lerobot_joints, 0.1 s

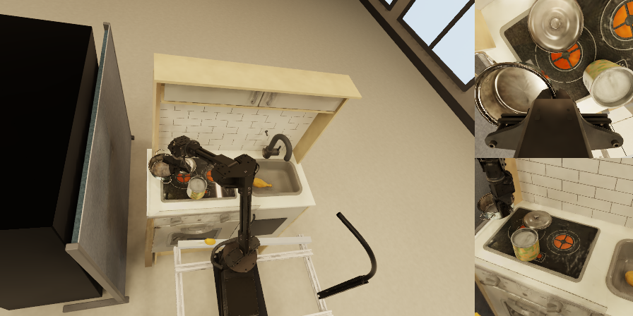R joints 31 24 9 0 54 54, 306 181 155, 2 1 -100, -41 -91 -2, 9. Camera -218 234 968, 57 -27 -78, -11 -96 25
{"j1.pos": 30.9, "j2.pos": 23.7, "j3.pos": 9.2, "j4.pos": 0.4, "j5.pos": 53.6, "j6.pos": 54.0, "grip.pos": 16}

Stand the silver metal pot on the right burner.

{"j1.pos": 22.4, "j2.pos": 19.5, "j3.pos": 13.6, "j4.pos": 0.7, "j5.pos": 54.2, "j6.pos": 46.4, "grip.pos": 0}
